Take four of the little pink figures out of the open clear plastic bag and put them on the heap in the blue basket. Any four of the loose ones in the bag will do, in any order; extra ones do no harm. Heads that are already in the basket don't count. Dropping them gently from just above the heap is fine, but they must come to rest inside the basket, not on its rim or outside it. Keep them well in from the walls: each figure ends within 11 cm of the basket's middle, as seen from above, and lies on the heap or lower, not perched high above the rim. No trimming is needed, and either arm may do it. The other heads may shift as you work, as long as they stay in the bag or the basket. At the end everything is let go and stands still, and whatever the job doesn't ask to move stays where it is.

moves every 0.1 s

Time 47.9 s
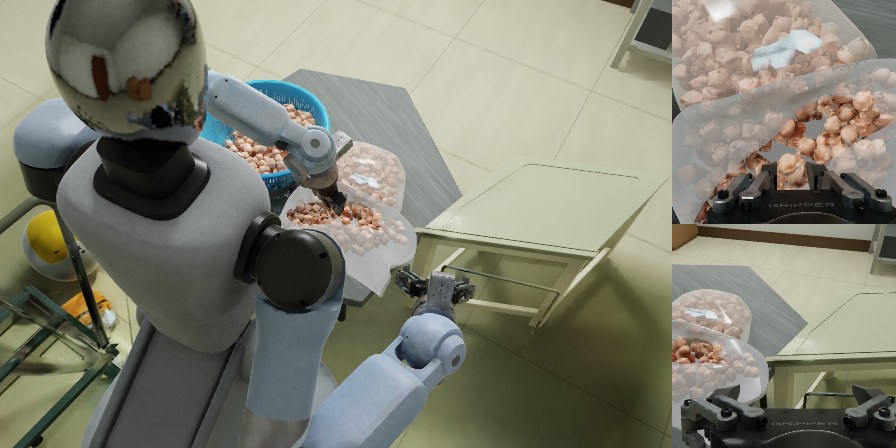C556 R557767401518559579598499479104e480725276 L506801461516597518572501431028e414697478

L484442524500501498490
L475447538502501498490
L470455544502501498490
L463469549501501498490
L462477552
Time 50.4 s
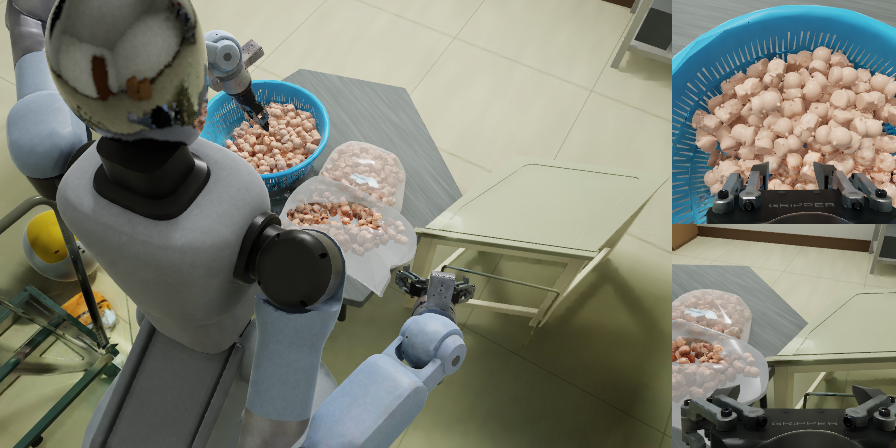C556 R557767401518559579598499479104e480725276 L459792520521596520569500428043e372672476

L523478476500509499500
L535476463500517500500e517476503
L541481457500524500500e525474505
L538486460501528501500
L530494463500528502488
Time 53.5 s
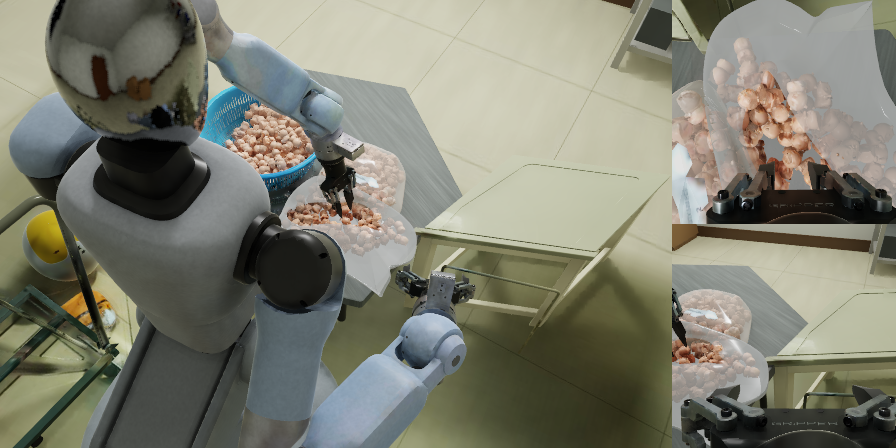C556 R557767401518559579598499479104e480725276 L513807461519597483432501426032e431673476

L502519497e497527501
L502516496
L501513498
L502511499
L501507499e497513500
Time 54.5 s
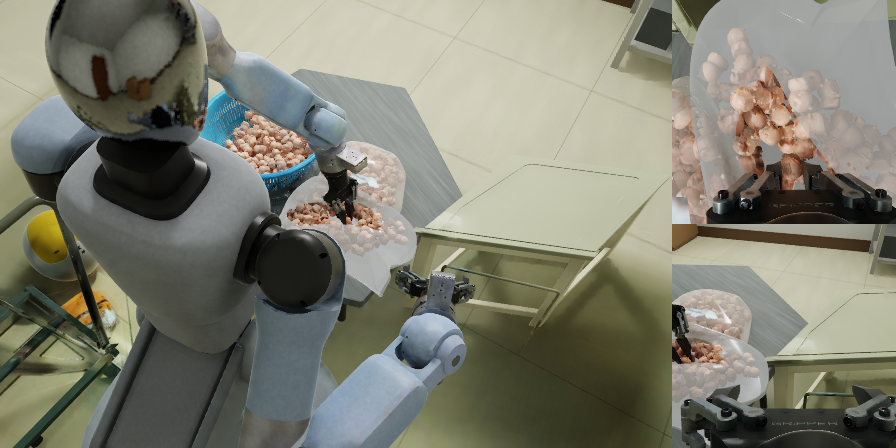C556 R557767401518559579598499479104e480725276 L514816460519597483432500426021e430685476

L499501500500500500488
L498501500500500500488
L498501500
L498501500
L498501500
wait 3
L499492501
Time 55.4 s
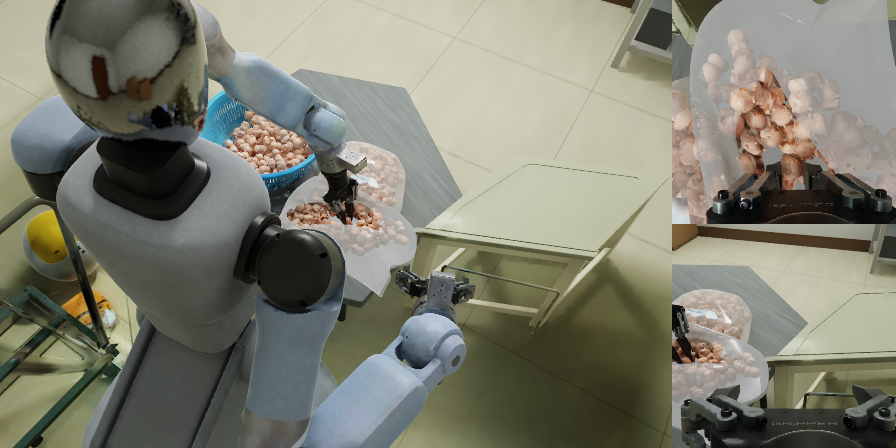C556 R557767401518559579598499479104e480725276 L514816460519597483432500426021e429684476

L498483501
L499466505500496500490
L499453508500493499490
L492444517501485498490e459474511
L484441524501477498490e447476510
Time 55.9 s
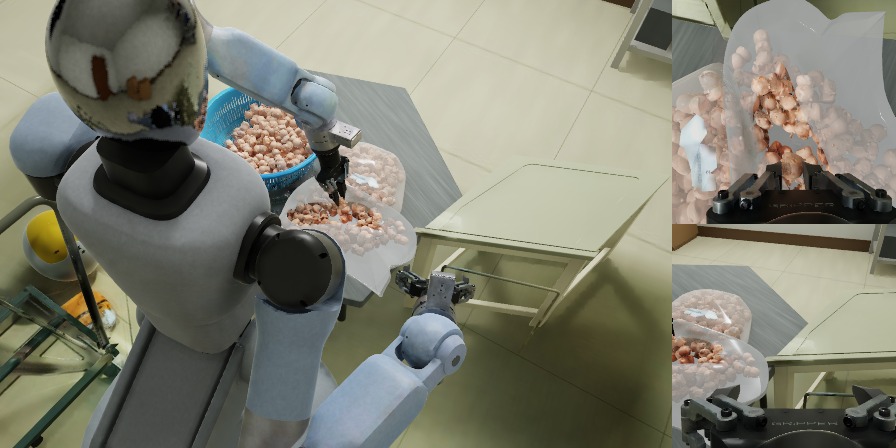C556 R557767401518559579598499479104e480725276 L508797466520597487447500415021e418674479

L478450528500474497490
L477459531500473497490
L472471534501472498490e469459496
L469477539502473499490
L467485538501473499490
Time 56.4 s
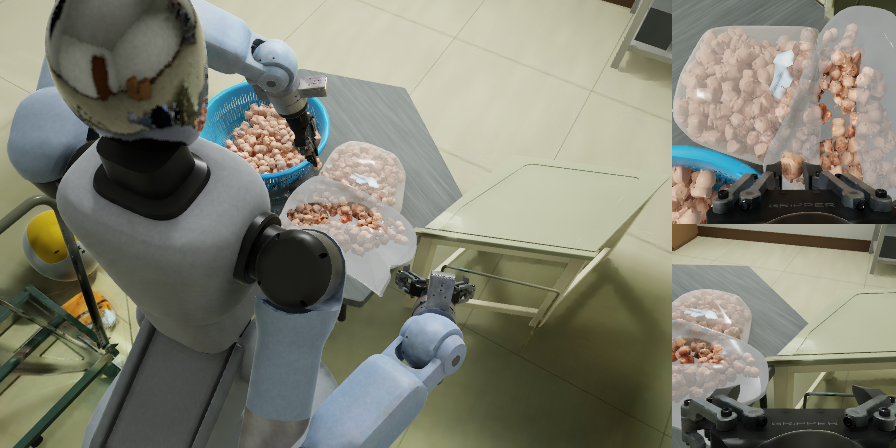C556 R557767401518559579598499479104e480725276 L495782481526596498493500400021e399660480

L468489538501472498490
L468495537501472498490
L468497538501472499490e476493495
L466502541500472498490e482492495
L462505547501472499490
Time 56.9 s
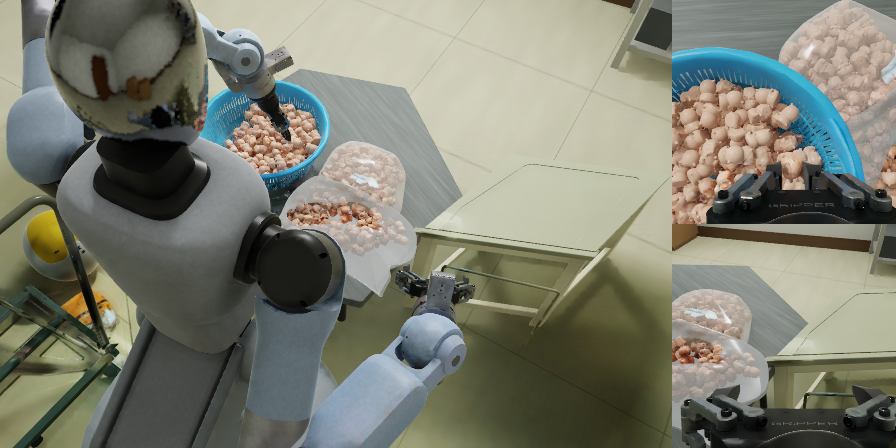C556 R557767401518559579598499479104e480725276 L474782503525596514549500413021e383659478

L461512548501475499490
L467516543501480499490
L473521533501488500490e498505500
L481521525501496500490e504503502
L490515515
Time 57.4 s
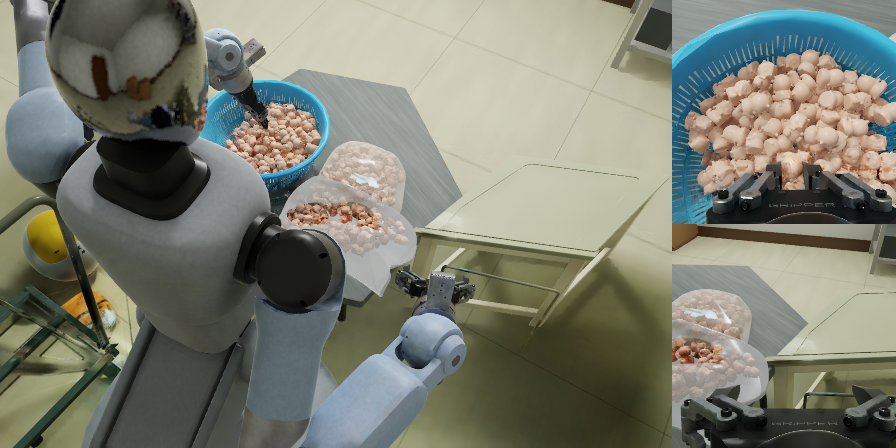C556 R557767401518559579598499479104e480725276 L459791519521596520569500427021e379662477

L496511510
L502505504501500499519
L503501503501500499519e511491501
L503499502501500499514e511490501
L503496504
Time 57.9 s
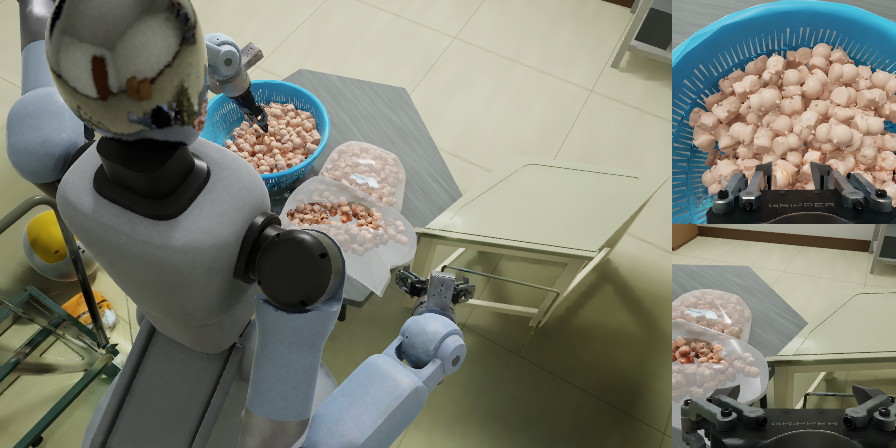C556 R557767401518559579598499479104e480725276 L458795520521596520569500428037e381661478

L503496503
L504497502
L502498502
L502498501
L502499501
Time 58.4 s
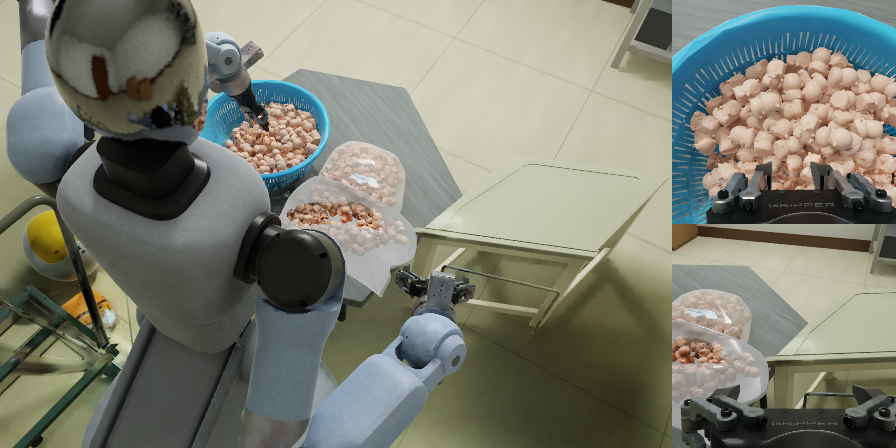C556 R557767401518559579598499479104e480725276 L459794521522595521569500427037e381661478

hold
hold
hold
L498491498
L497481495
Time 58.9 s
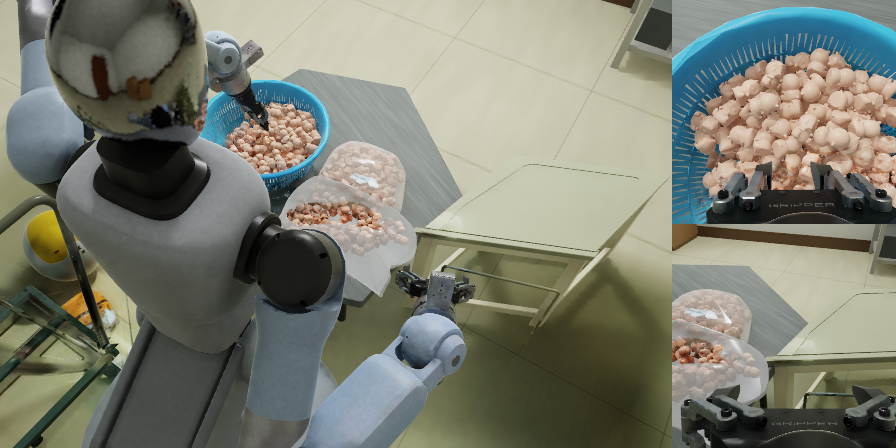C556 R557767401518559579598499479104e480725276 L459792520522595521569500427037e380659477

L489469483
L481463470e470471483
L480468464e470473481
L482475466
L486485475
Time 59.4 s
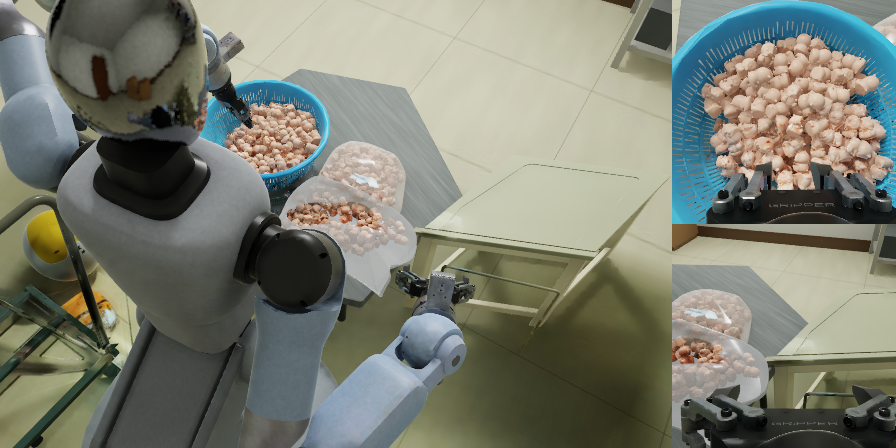C556 R557767401518559579598499479104e480725276 L450777507522595521569501428037e367649470

L491491483
L496496492e499492496
L498499496e504493499
hold
hold
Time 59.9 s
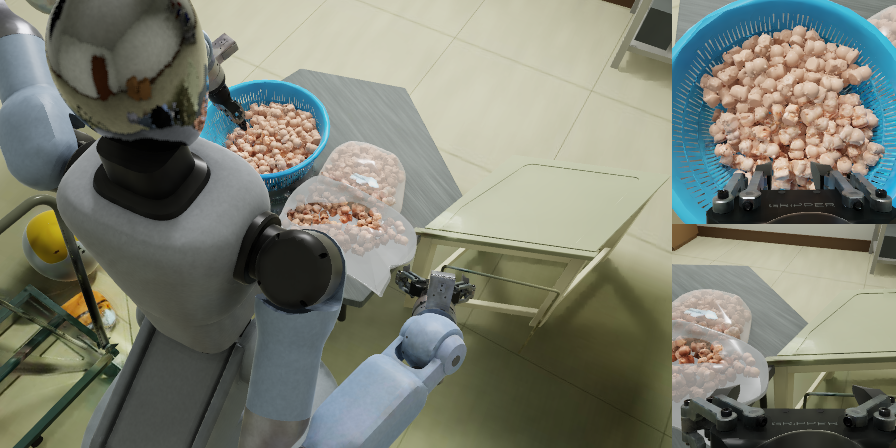C556 R557767401518559579598499479104e480725276 L448775504522595521569500428037e365646468

hold
hold
L496501507499508503494
L492503515499516506494
L488505525500523509495e526487506
L487508523499528511500e537485508
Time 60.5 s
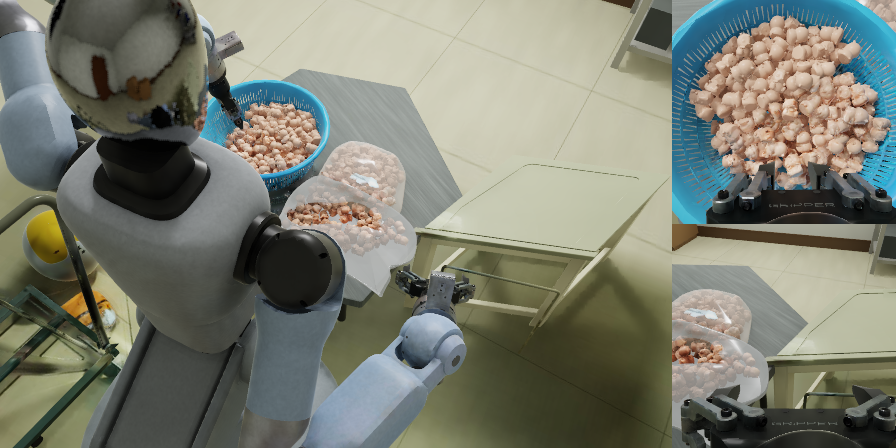C556 R557767401518559579598499479104e480725276 L446777508518598513544504410032e372643469

L485509524500529513500
L487510522499529512500
L489513519499529512500
L489514520499529512500e551496506
L489517517499530512500e551501506
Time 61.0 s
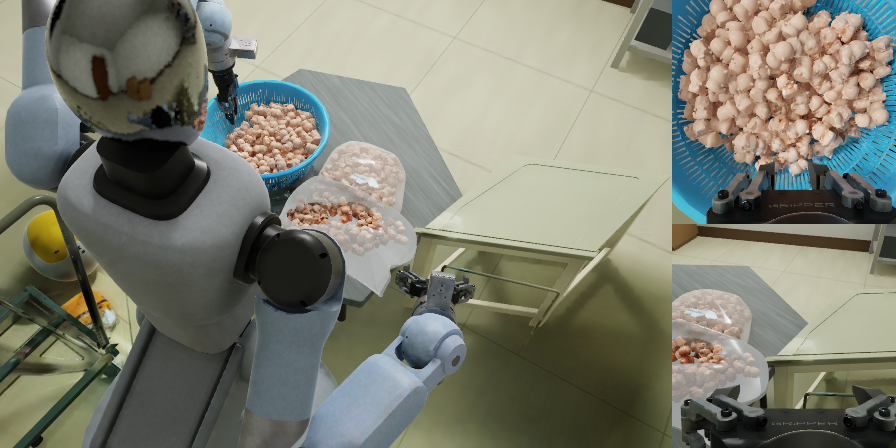C556 R557767401518559579598499479104e480725276 L442783517502600505487505401032e394641473

L487518520500530512500
L487525517499523510500
L488530518500517507500
L491526511500509504500
L494520506
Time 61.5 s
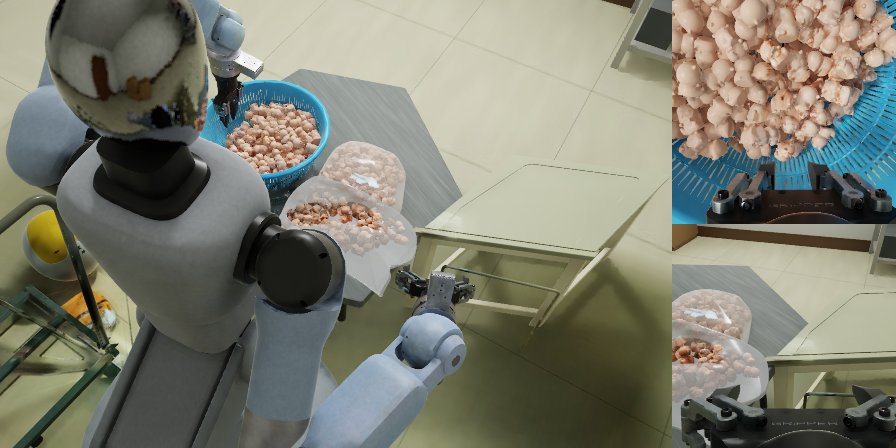C556 R557767401518559579598499479104e480725276 L437795524491599505455500411032e408648476

L498510503e496511504
L499504502e494506502
hold
hold
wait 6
L499506500
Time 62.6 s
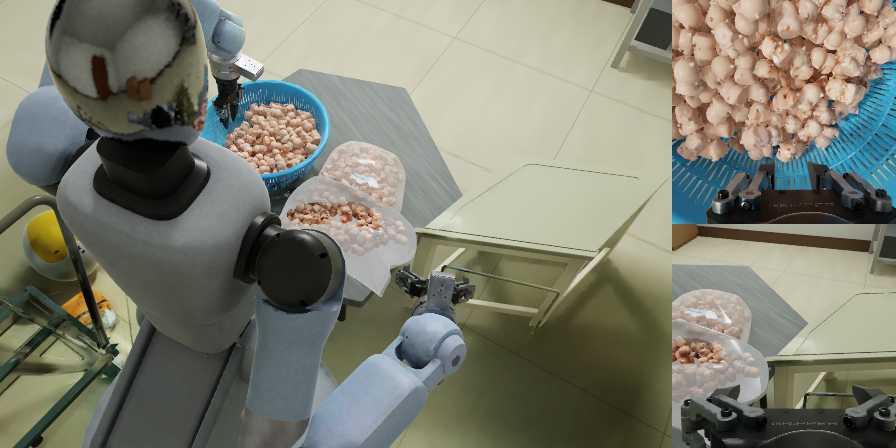C556 R557767401518559579598499479104e480725276 L436797525490599505455500411032e407651477

L499513501500502500500
L499519501500504500500
L499521501500504500500
L499520500
L499518501
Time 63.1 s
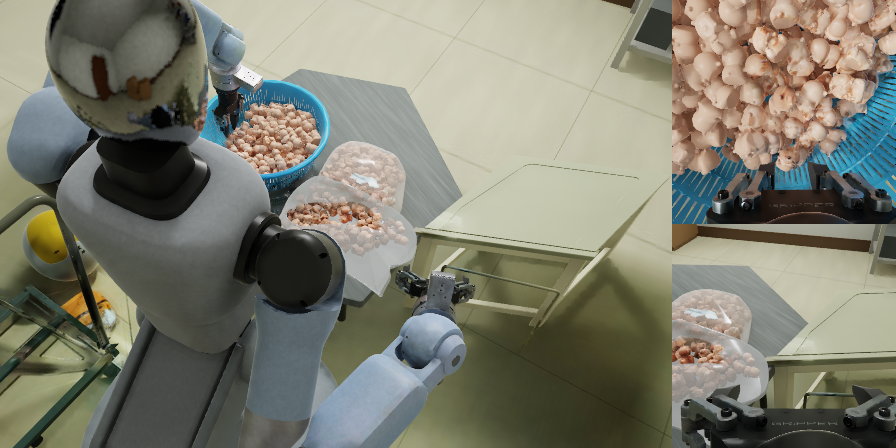C556 R557767401518559579598499479104e480725276 L435806525491599506451500413032e408657479

L500514501
L501511501e497512502
L502507500e497508502
L501504499
L500502500500500500476
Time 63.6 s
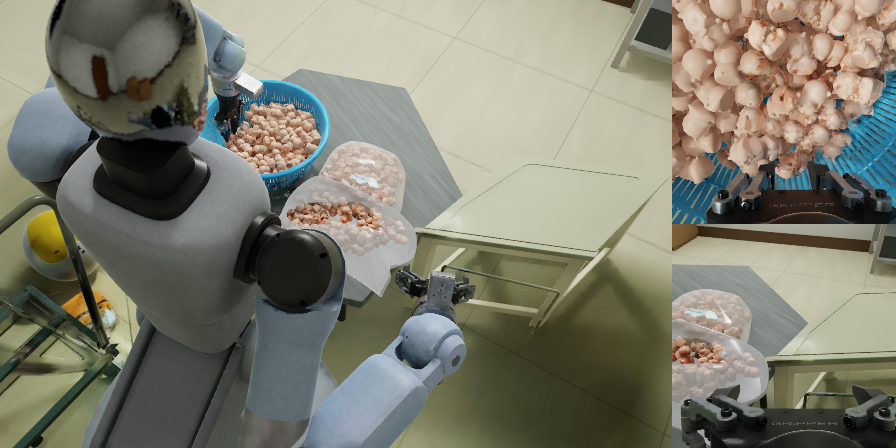C556 R557767401518559579598499479104e480725276 L435810525490599506451500413028e408662480

L501502501500500500476
L501502500499500500484
L502502498499500499491
L502501498500500499491
L502501498500500500491
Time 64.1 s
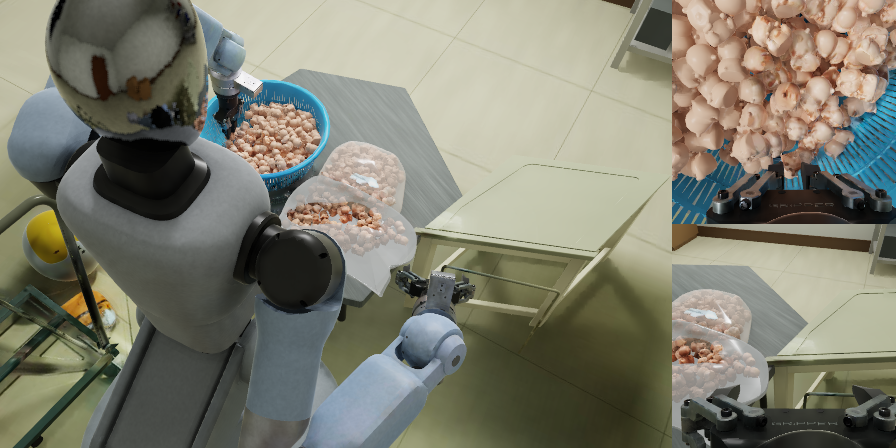C556 R557767401518559579598499479104e480725276 L435810526490599506451500413017e408662480

L502502498
L502502498
L502501498
L502501498
L502501498
L502501498
L502501498
L502501498
L502501498
L503493498
L504485497
L512470494
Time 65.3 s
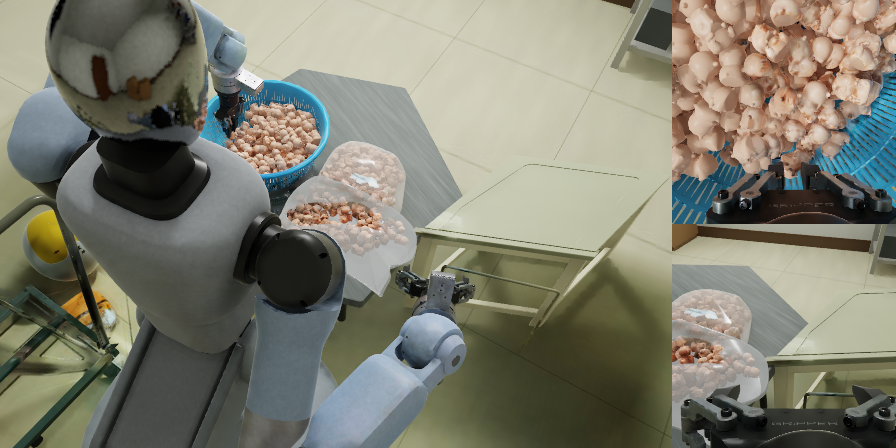C556 R557767401518559579598499479104e480725276 L436806525490599505452499413017e407659479

L518459493500499499490
L523464494501483496490e486481496
L523475493501467495490e480494499
L520487492500463494490
L522492493501464494490
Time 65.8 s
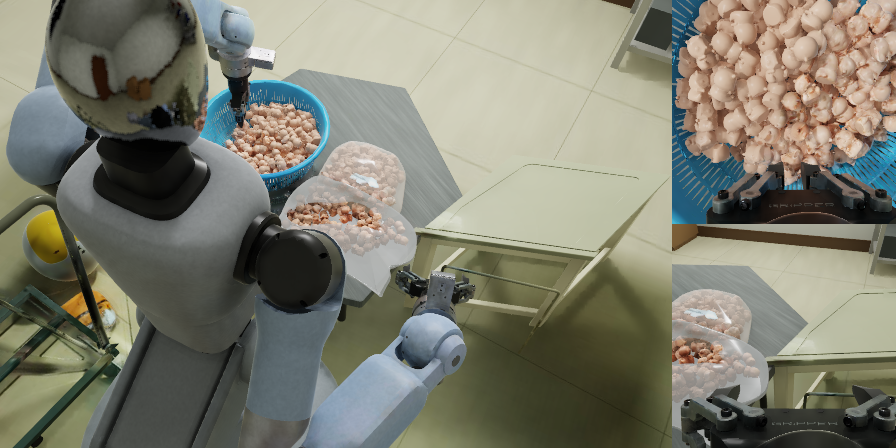C556 R557767401518559579598499479104e480725276 L446793522495600503497503400017e401653478

L520499492500463494490
L520503490500464494490e512495499
L516510493501465495490e516497499
L512515496501466496490
L504516497500480498490
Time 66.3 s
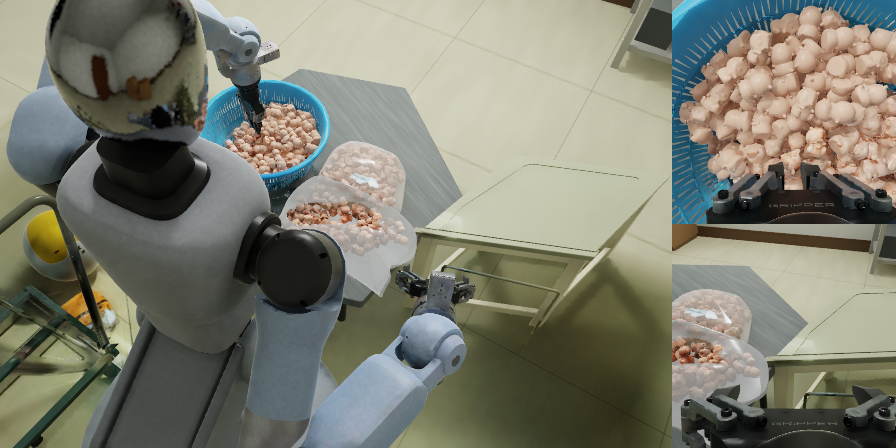C556 R557767401518559579598499479104e480725276 L455797518504600503558501418017e403655479

L502513497499493500490
L501506500500498500517e520494498
L501505500501500500517e524490496
L497504500501501501512
L497499502
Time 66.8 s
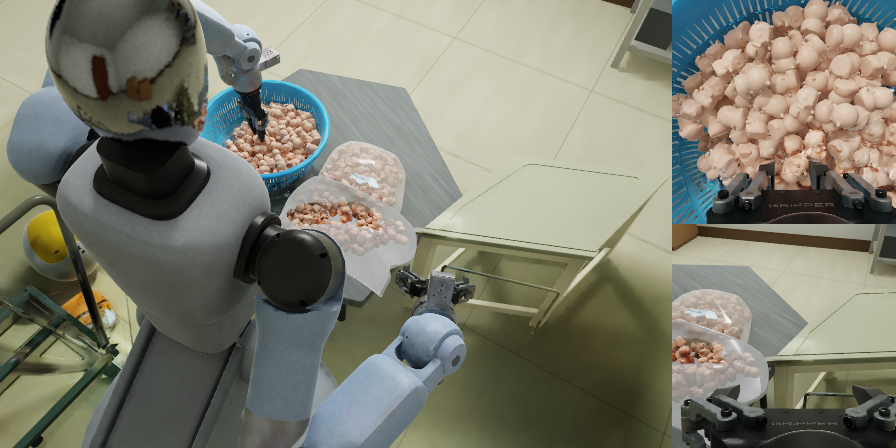C556 R557767401518559579598499479104e480725276 L455801518504600503561500421032e408655478

L499498501
L500498501
hold
hold
L499490500
L499482499
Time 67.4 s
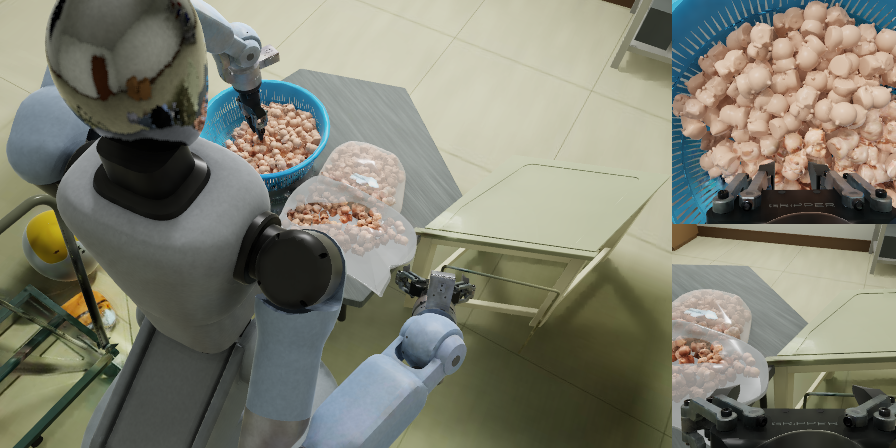C556 R557767401518559579598499479104e480725276 L455798518504600504561500421032e406652477

L496465493502500498500e493464489
L493453486503499495500e483450482
L490454482505500494500
L489463479506500492500
L491477478503501495500
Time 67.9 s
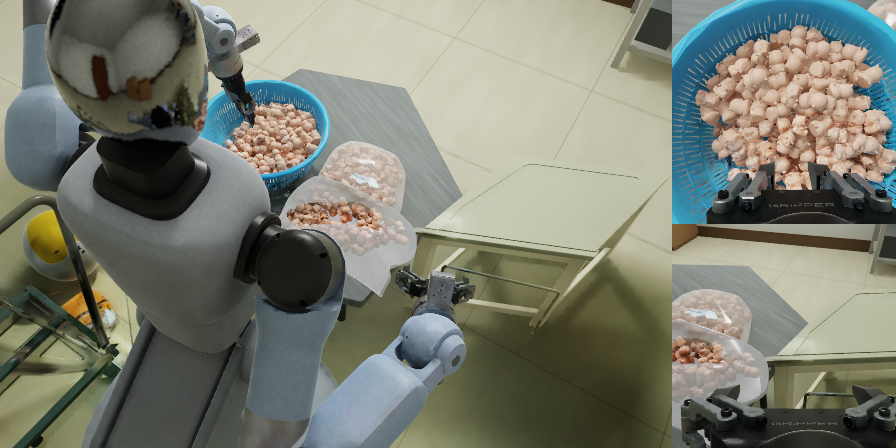C556 R557767401518559579598499479104e480725276 L452778511514598512561501421032e396634470

L493485483501500498500e491480487
L498492493e502488493
L498497497
hold
hold
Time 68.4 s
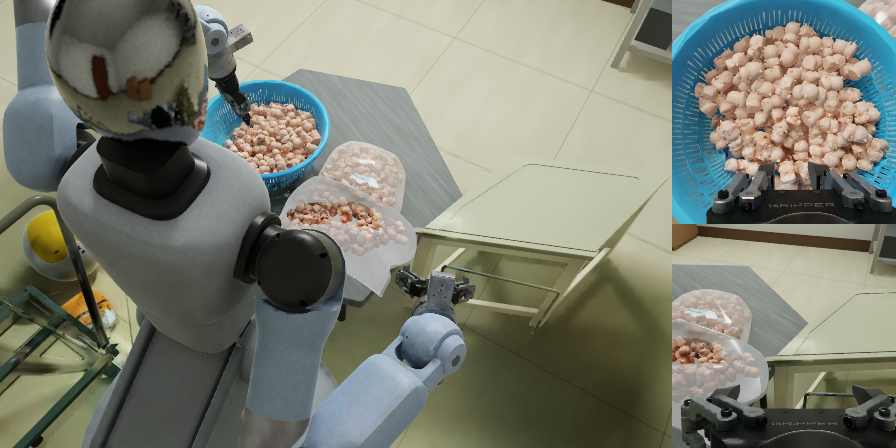C556 R557767401518559579598499479104e480725276 L450775508515598513562501421032e394629467

hold
hold
hold
hold
hold
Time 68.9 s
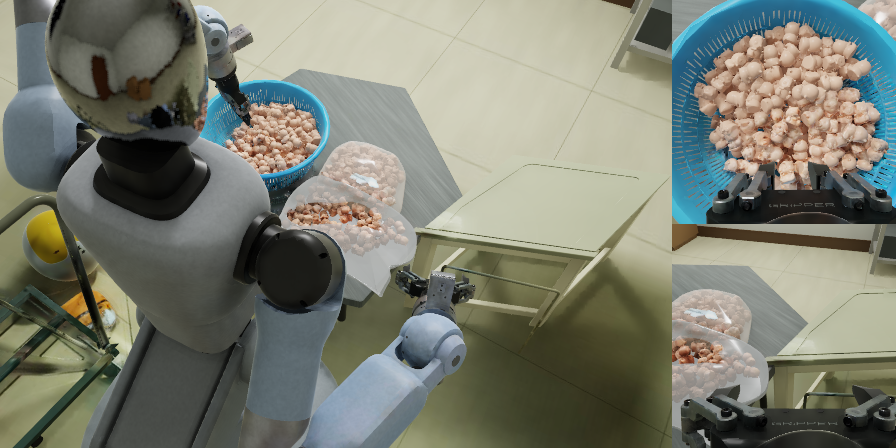C556 R557767401518559579598499479104e480725276 L450775508515598512562500421032e394629467

hold
hold
hold
hold
hold
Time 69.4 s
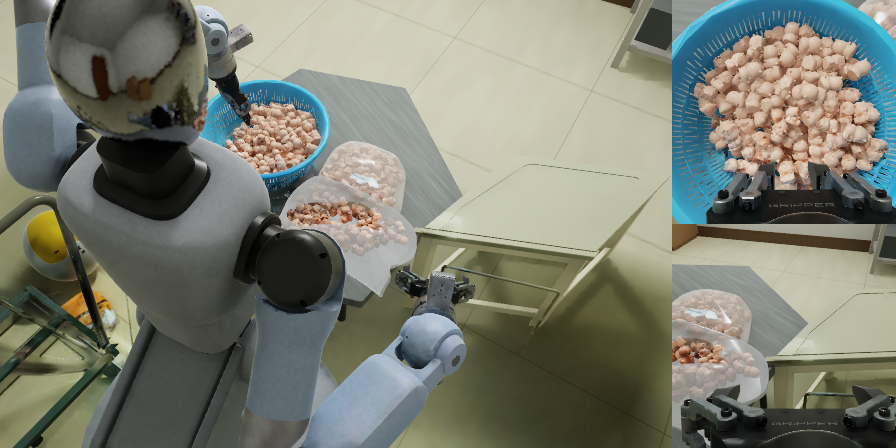C556 R557767401518559579598499479104e480725276 L450775508515598512562500421032e394629467

done
